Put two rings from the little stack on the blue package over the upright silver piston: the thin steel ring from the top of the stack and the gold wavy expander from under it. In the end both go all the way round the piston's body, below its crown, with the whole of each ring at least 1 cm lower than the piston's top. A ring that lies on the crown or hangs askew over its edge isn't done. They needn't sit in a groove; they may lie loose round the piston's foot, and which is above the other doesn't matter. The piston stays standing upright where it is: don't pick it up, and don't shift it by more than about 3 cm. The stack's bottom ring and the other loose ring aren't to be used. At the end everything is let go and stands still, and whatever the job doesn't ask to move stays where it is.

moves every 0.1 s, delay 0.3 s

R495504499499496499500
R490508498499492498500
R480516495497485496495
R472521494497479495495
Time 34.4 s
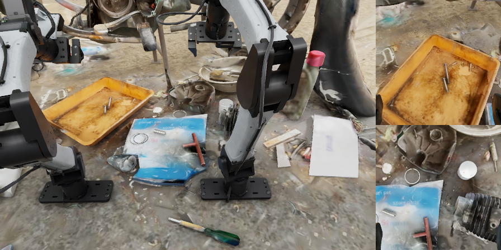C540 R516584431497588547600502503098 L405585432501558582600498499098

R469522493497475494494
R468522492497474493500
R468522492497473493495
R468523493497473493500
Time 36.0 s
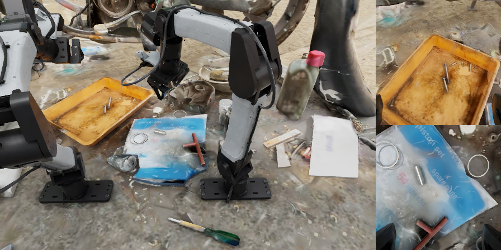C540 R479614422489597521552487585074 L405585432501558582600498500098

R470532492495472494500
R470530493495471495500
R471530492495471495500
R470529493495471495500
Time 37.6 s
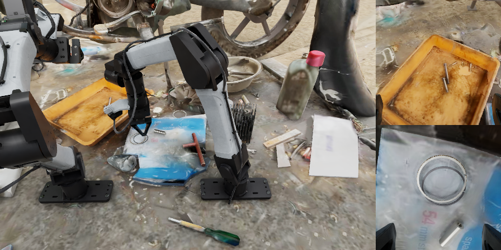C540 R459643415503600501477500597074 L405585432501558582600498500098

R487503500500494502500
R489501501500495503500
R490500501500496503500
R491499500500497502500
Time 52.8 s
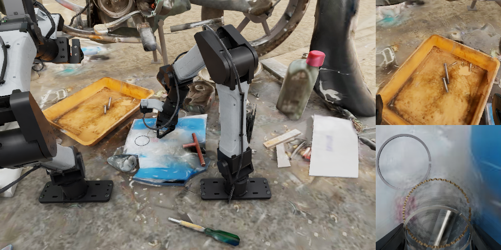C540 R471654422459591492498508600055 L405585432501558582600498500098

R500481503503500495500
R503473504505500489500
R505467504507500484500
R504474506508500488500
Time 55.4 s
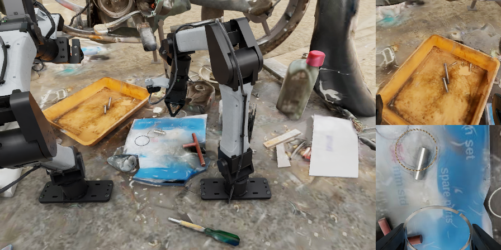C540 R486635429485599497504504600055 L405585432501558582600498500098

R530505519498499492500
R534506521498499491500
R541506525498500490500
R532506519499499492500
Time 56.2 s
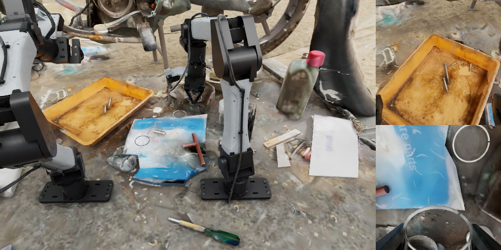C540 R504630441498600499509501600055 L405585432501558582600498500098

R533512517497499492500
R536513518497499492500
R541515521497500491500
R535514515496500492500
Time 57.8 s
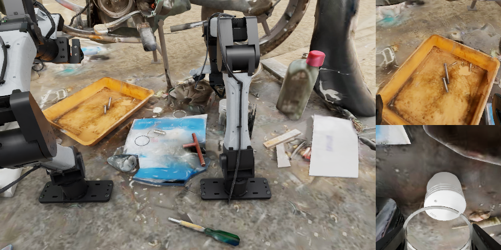C540 R531635457519598498514499599055 L405585432501558582600498500098

R509512504497499498500
R508511504
R508511503
R508512502
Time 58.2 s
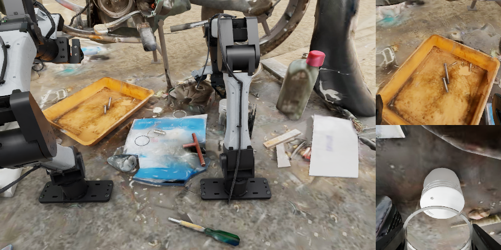C540 R532636457520598498514500599055 L405585432501558582600498500098

R507510501
R504506501
R502502501
hold
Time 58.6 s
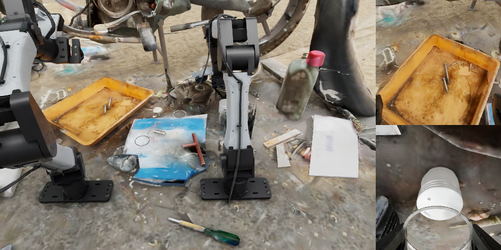C540 R533638458521598496514501599055 L405585432501558582600498500098

hold
hold
hold
hold
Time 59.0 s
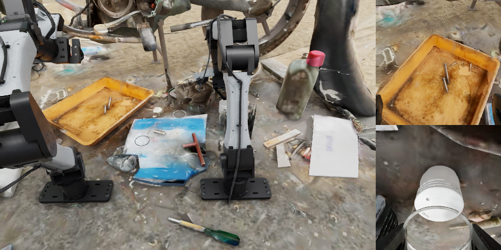C540 R534639458522598495513502599055 L405585432501558582600498500098

R499507500
R499512501
R499516498499501500500
R499516493
R499517489496501500500
R500516489496501499500
R500517489496501499500
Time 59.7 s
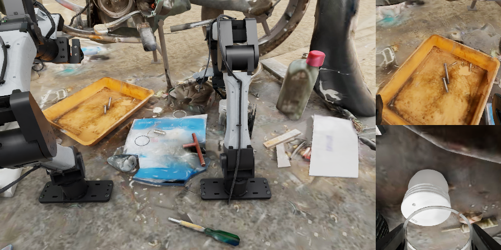C540 R534640461521598499513498599055 L405585432501558582600498500098

R500514489496501499500
R500514489496501500500
R500515489496501500500
R500513489496501500500
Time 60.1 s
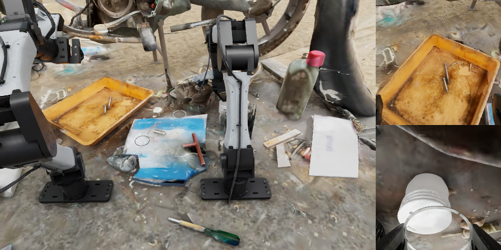C540 R534643461522598499513498599055 L405585432501558582600498500098

R500511488496501500500
R500509489496501500500
R500508489496501500500
R500508490496501500500
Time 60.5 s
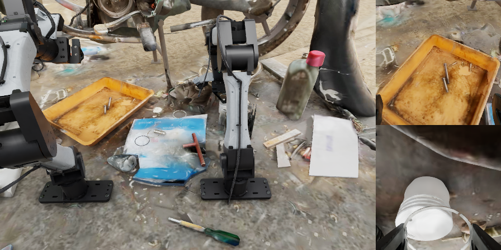C540 R534645461522598499513498599055 L405585432501558582600498500098

R500508490496501500500
R500506491497501500500
R500504494
R500501497
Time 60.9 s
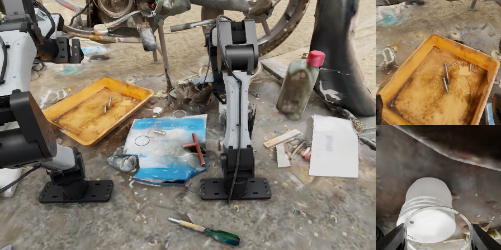C540 R534646460522598498513499599055 L405585432501558582600498500098

hold
hold
R500500498
R500500497
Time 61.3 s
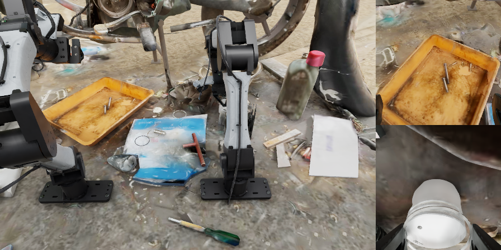C540 R534647459522597496514501599055 L405585432501558582600498500098

R501501497
R502499500
R503498501
R503497500501500502500
R504497500
R505497500
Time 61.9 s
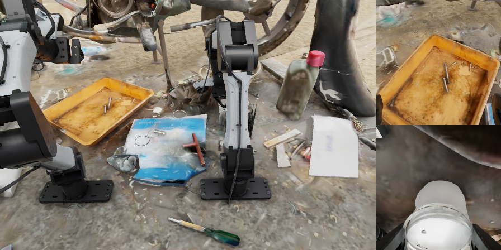C540 R535648458522597495514502599055 L405585432501558582600498500098

R504497500
R502496500502498502500
R501496501502498503500
R500496501503498504500
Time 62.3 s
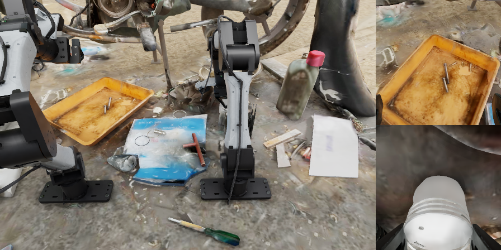C540 R537649457522597494516502599055 L405585432501558582600498500098

R499495502503498506500
R498495502503497507500
R497494502504497508500
R497494502504497508500
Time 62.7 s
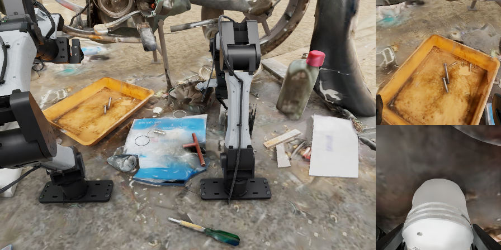C540 R538650457520598493517503599055 L405585432501558582600498500098

R496492502505497508500
R495491504505497509500
R494491504506497509500
R494491505506497509500
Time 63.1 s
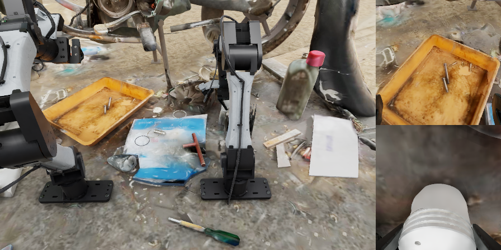C540 R538652456515599493517504599055 L405585432501558582600498500098

R493493504506497508500
R493494505506497507500
R494492505505497506500
R494492505505497505500
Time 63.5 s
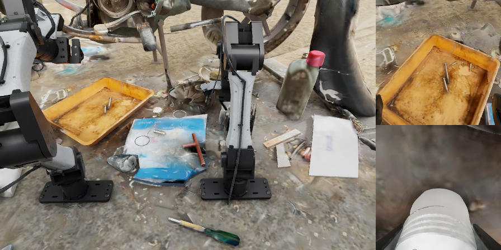C540 R538654456508599494517505599055 L405585432501558582600498500098

R494494506505497504500
R494496505505498504500
R494496505504498503500
R494497504504498503500
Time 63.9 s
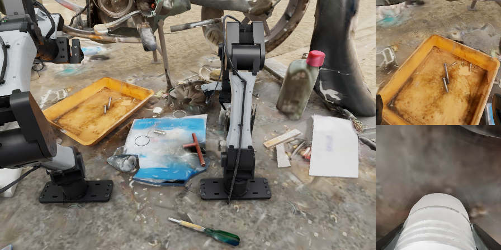C540 R538655456505600495516504599055 L405585432501558582600498500098

R495499504504498503500
R495501504503498503500
R495500504503498503500
R495498504503498503500
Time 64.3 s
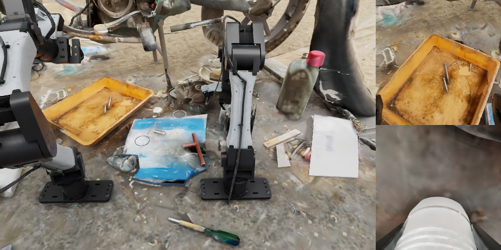C540 R538657457504600496516503599055 L405585432501558582600498500098

R495498503502498503500
R495497503502498502500
R495497503502498502500
R495497503502498502500
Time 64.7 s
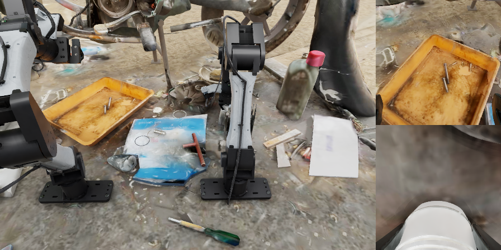C540 R538658457504600497516502599055 L405585432501558582600498500098

R495497503502498502500
R496497503502498502500
R496496503502498502500
R497496502
R498496502
R498496501
R499496501
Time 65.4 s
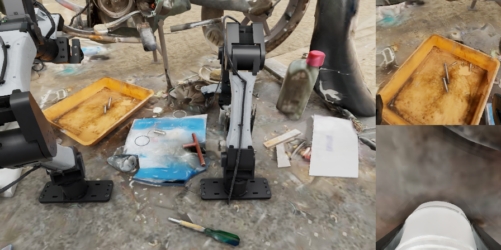C540 R537658457502600498515502599055 L405585432501558582600498500098

R500497501
R500497501
R500497501
R500498501
